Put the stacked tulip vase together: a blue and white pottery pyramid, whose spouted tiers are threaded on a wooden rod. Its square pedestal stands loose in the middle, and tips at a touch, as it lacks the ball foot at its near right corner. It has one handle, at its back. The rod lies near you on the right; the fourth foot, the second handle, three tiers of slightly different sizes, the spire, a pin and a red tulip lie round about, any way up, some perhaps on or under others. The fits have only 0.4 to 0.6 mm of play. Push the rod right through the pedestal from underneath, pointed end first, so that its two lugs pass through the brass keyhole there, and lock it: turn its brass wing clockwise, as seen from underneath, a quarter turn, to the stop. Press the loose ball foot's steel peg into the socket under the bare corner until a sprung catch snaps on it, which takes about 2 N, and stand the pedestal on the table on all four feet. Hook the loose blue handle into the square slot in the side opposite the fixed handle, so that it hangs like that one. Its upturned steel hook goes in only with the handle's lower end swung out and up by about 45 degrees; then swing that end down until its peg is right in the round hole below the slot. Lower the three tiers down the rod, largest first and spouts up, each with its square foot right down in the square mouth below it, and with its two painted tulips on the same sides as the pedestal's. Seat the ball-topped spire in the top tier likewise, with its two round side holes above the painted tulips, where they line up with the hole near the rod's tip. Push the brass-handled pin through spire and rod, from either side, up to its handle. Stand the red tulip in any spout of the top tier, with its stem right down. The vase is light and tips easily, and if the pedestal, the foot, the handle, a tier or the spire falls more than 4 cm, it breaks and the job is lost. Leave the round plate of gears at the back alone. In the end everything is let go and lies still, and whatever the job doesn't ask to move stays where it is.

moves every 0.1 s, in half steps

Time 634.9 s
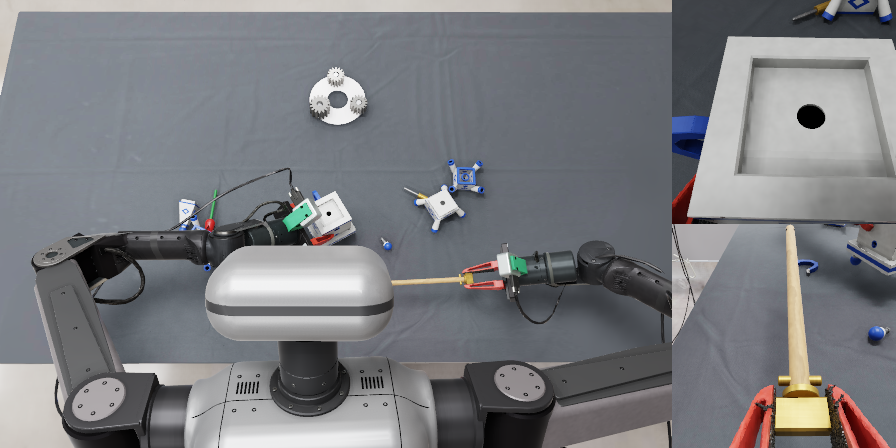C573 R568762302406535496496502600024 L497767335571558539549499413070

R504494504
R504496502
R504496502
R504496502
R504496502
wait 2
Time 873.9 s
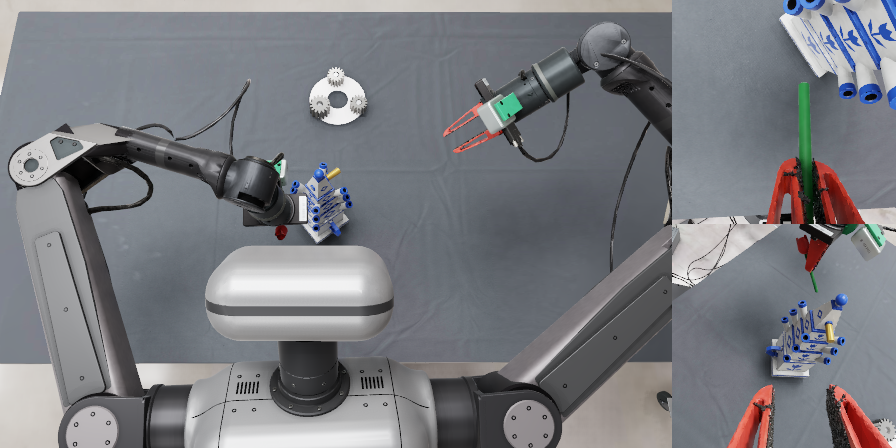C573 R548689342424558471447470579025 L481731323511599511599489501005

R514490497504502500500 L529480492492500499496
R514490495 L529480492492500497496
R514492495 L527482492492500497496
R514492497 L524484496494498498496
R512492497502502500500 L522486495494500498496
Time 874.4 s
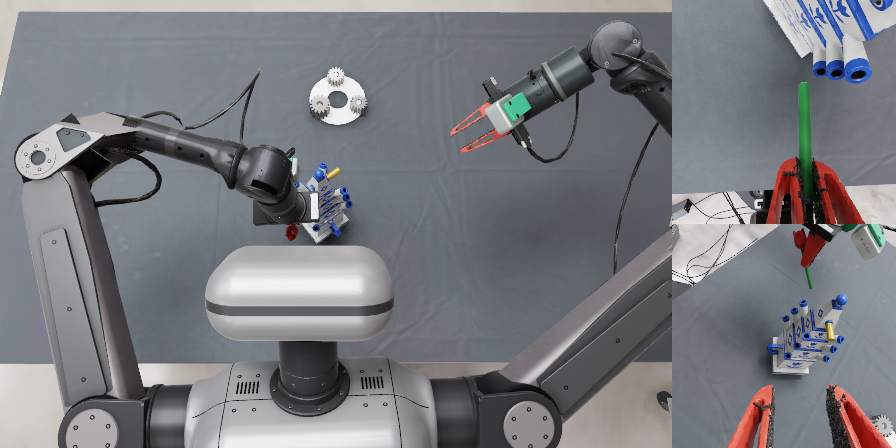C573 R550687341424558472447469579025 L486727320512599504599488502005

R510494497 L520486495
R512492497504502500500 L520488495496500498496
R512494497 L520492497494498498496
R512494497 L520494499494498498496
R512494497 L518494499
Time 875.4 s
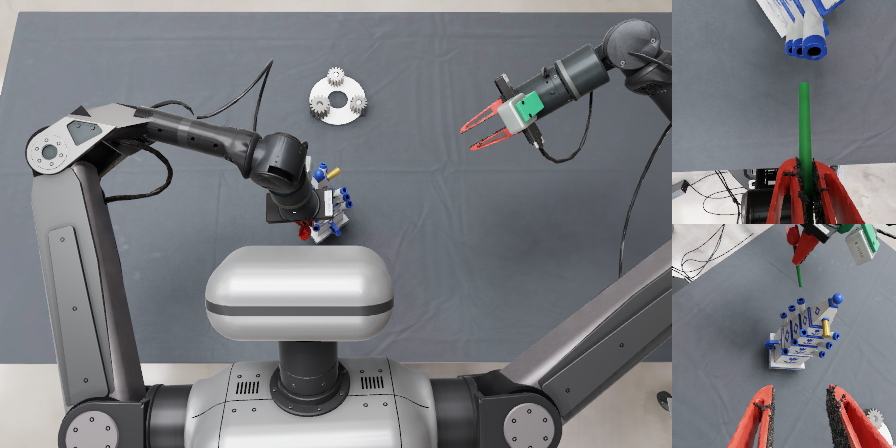C573 R553684340424559474447466578025 L491724319513599497599487503005

R508498499 L510502505
R508498499 L508506505
R508498499 L508506505498498500496
R508498499 L506506506
R508498499502502500500 L508506505
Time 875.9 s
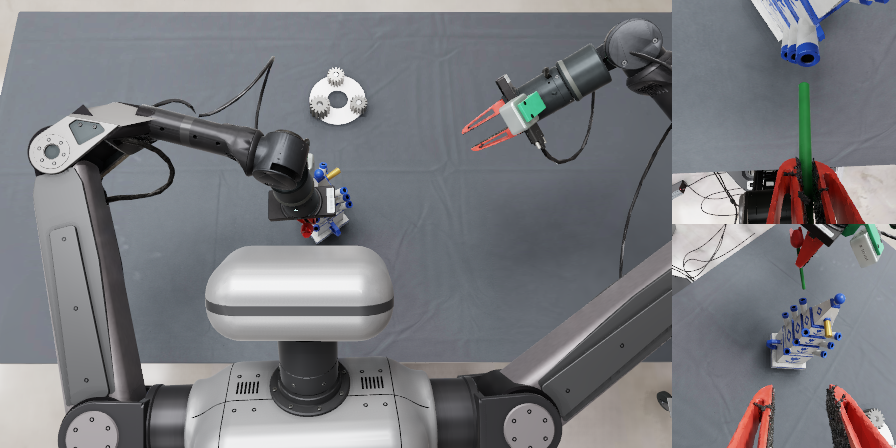C573 R553683340424559474447466578025 L492723320513599497599487503005

R506498500 L506508502
R506498500 L506508504
R506498500 L504508506
R508498501 L506508504
R506498500 L506508504
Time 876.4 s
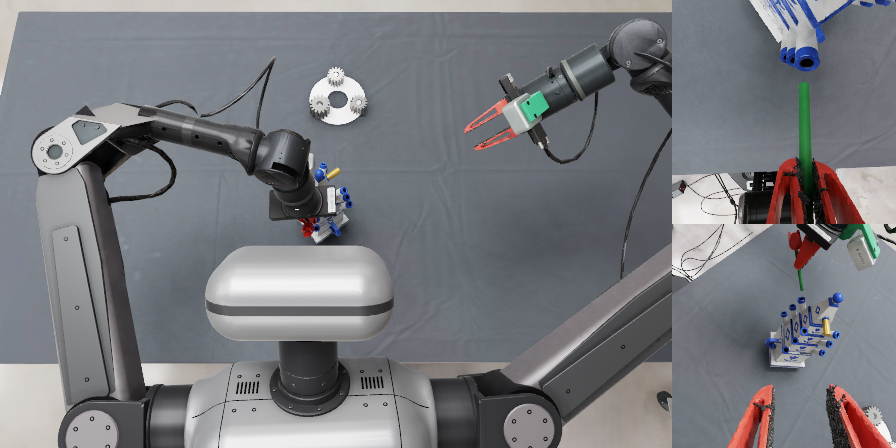C573 R554683340424559475448466578025 L492724320513599497599487503005

R504498500 L506508504
R504500500 L504508504498500500496
R504500500502502500500 L506508504
R504500500 L504506504
R504498498 L504504502
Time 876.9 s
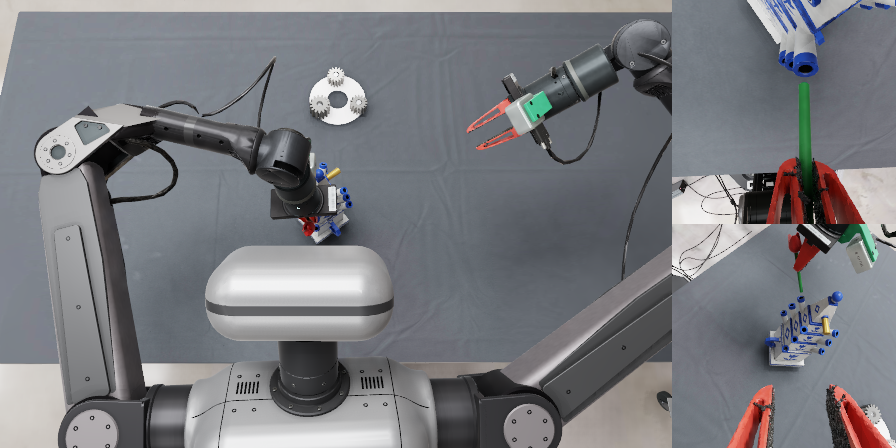C573 R555682340423559475448465578025 L493725321513599497599487503005

L504504502
L504504502
L504504500
hold
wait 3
L500502504
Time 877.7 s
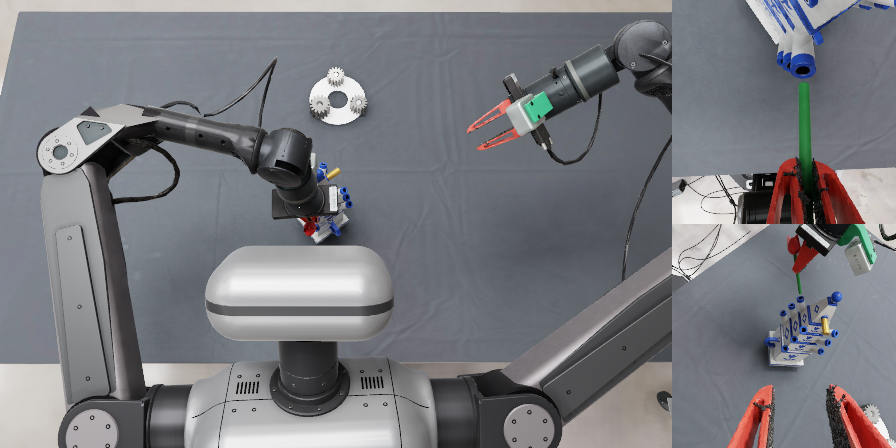C573 R555682340423559476448465578025 L493726321513599496599487503005

L498504504
L498506504
L498504504498498498496
L498502504
L498504504
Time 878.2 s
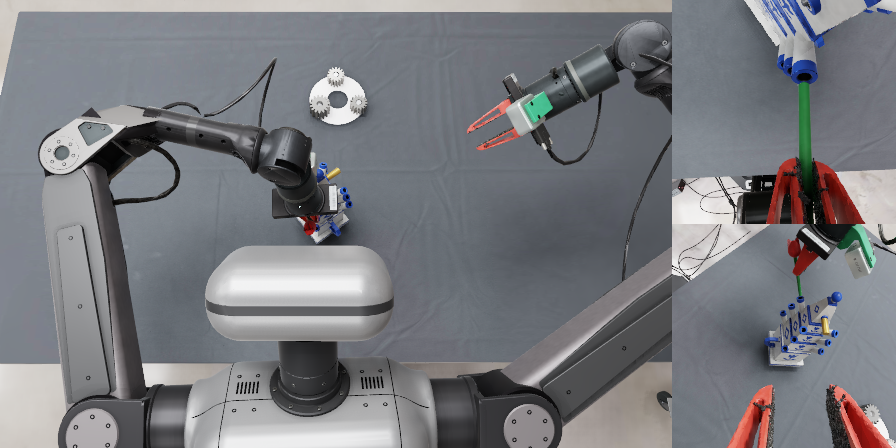C573 R555682340423559476448465578025 L493727322513599496599487504005

L498504504
L500504504
L500504504
L500504504
L500502504
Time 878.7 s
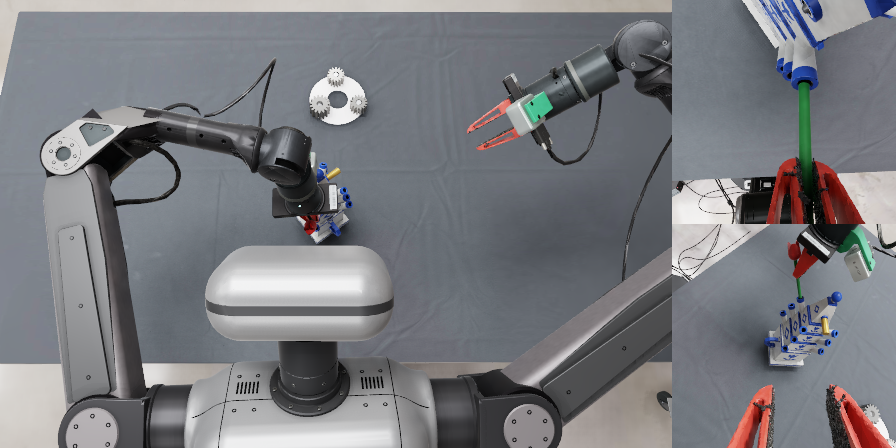C573 R555682340423559476448465578025 L493728322513599496599487504005

L500502504
L500504502
L502506502
L502504502
L502504502500502500496
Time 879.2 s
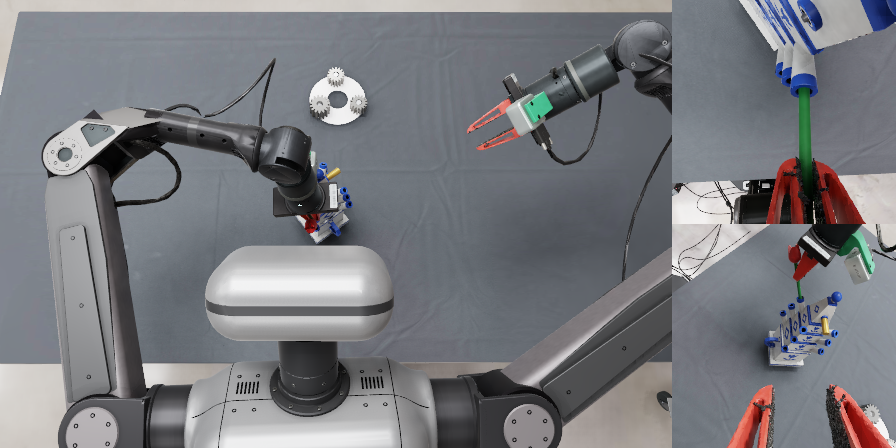C573 R555682340423559476448465578025 L493729323514599496599486504005

hold
hold
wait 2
L500502502
L500504504
L500506504
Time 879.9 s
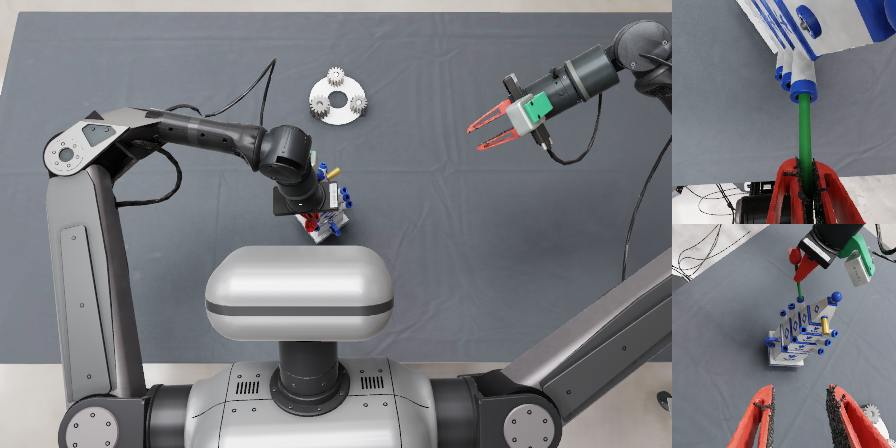C573 R555682340423559476448465578025 L493729324514599496599486504005

L502506504
L502506504
L502506504
L500506502
L500504502
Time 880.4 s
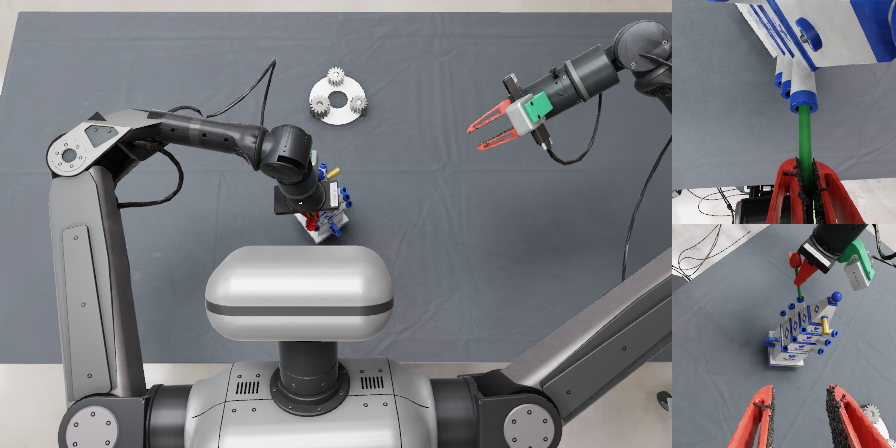C573 R555682340423559476448465578025 L494731325514599496599486504005

L500504502
L500504504
L500504502
L500504502
L502504502
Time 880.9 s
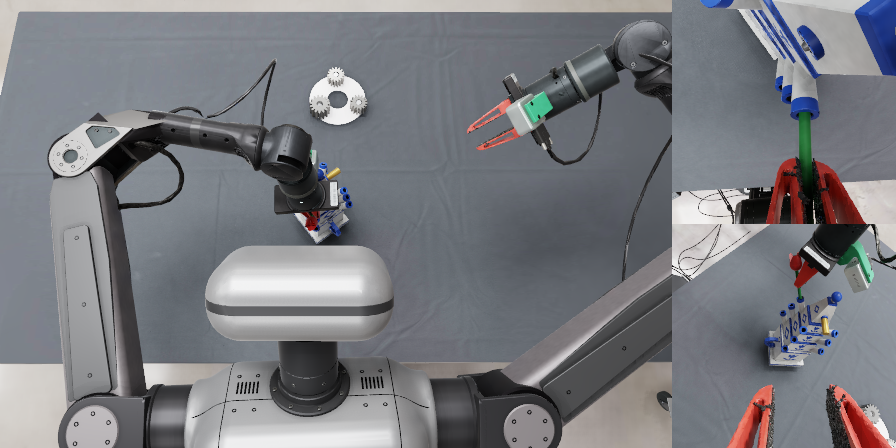C573 R555682340423559476448465578025 L494732325514599496599486504005

L502504504
L502504504
L500504502
hold
hold
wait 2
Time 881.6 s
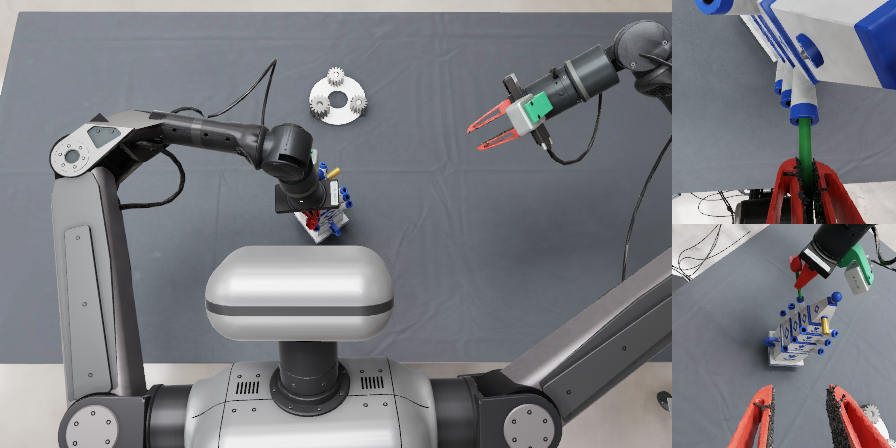C573 R555682340423559476448465578025 L494732326514599495599486504005

L500502502500500500514
L500502502500500500513
L500502500500500500509
hold
hold
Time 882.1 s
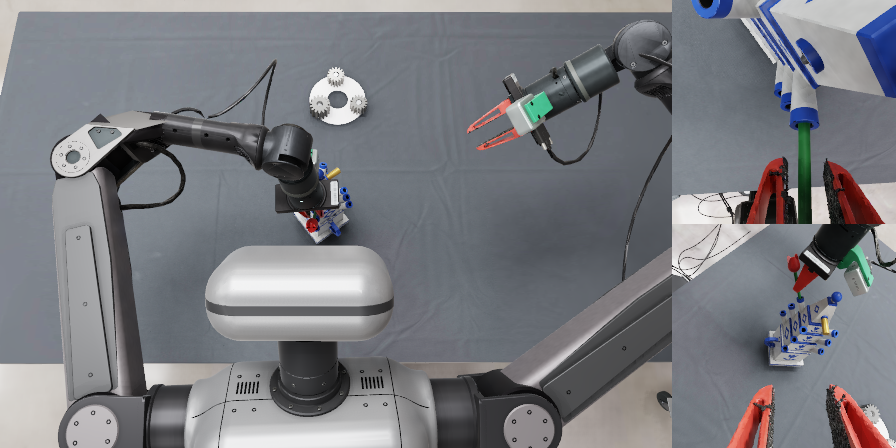C573 R555682340423559476448465578025 L494733326514599496599486504017

hold
L500498500500500500518
L500498500500500500518
L500500498500500500509
hold
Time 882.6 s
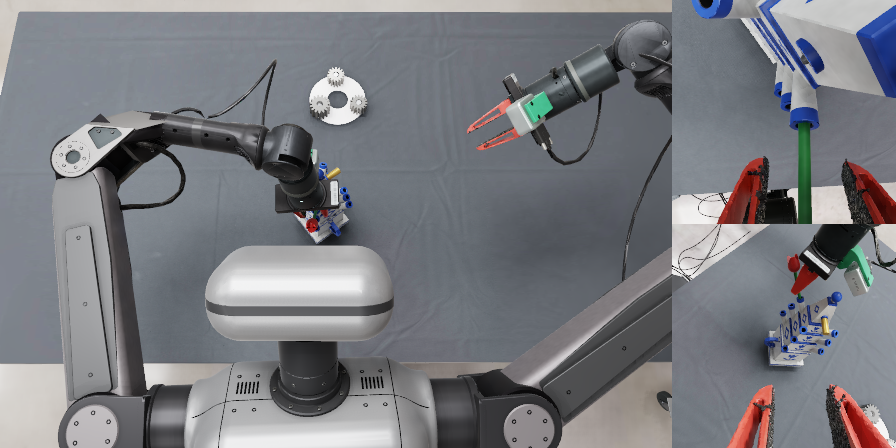C573 R555682340423559476448465578025 L494733326514599496599486504034

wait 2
L500498500
L500496500
L498488502
L496480504500498498500
L494460502
L492446497
L488428493
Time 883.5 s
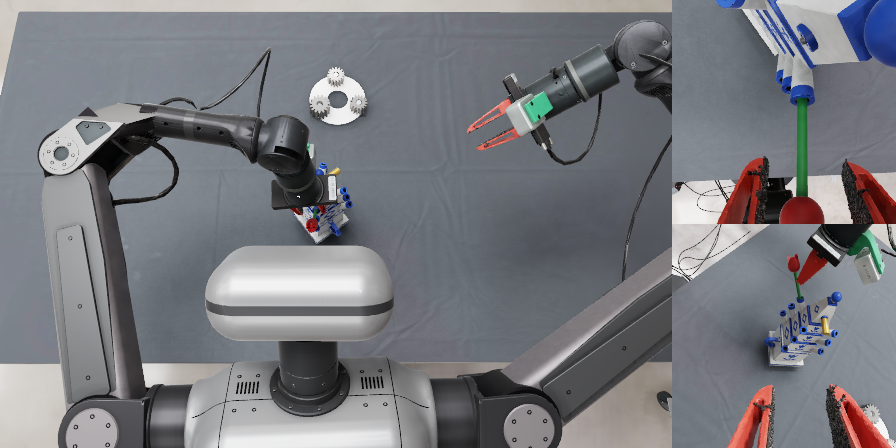C573 R555682340423559476448465578025 L493725325514599495599486505034

L489418485
L487408479
L486402473
L489438485
L496476498
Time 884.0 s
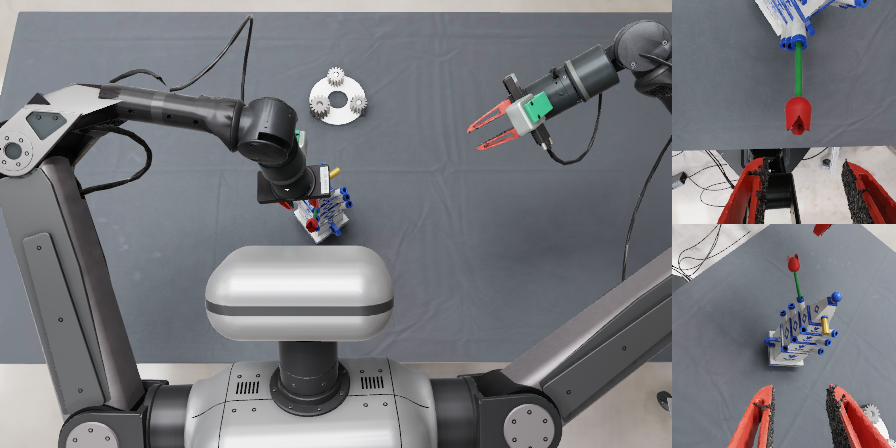C573 R555682340423559476448465578025 L490706321514599497599486505034

hold
hold
hold
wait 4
L492498503
L469492514500494498500
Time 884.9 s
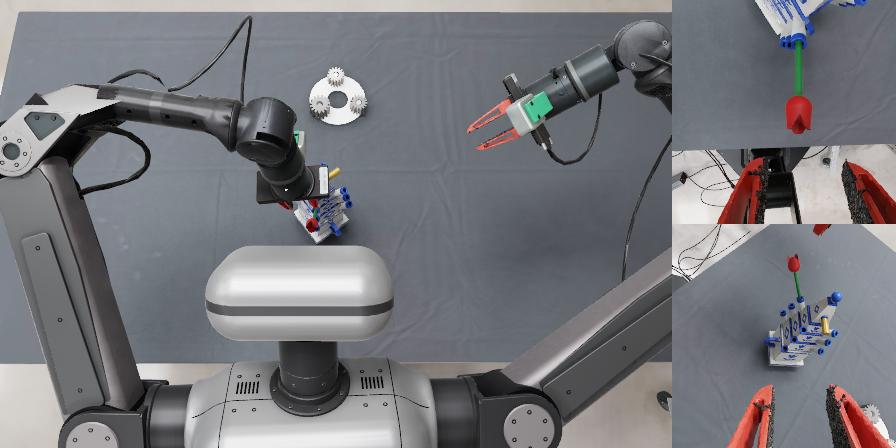C573 R555682340423559476448465578025 L489706321515599496599485504034

L438484526502484494500
L406476534505476490500
L381470538505468488500
L364468533507464486500
L356468525507462484500
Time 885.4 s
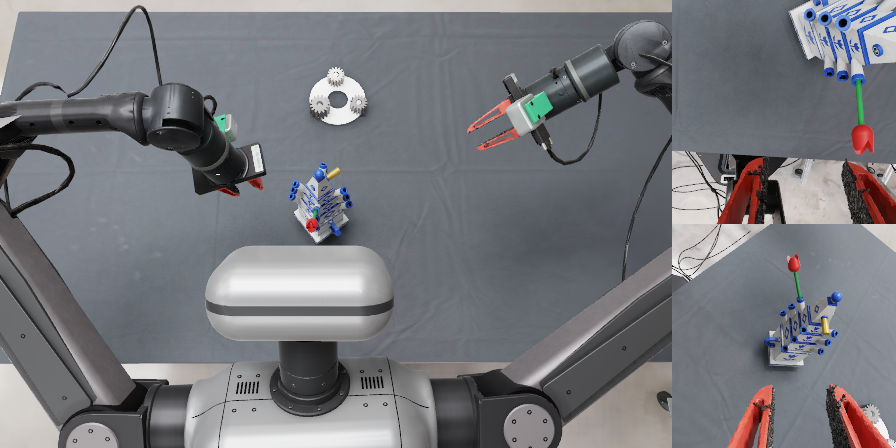C573 R555682340423559476448465578025 L465701327523597502594477524034

L355474513507462482500
L364480499507462484500
L378484490507466484500
L399488487505470486500
L423494487505476490500
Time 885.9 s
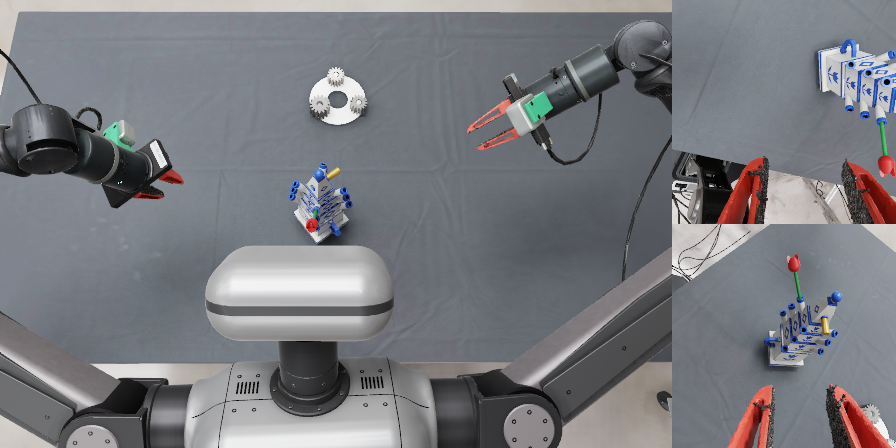C573 R555682340423559476448465578025 L436698326533593514581465547034

L453496489502486494500
L478496495502494498500
L492496499
hold
hold
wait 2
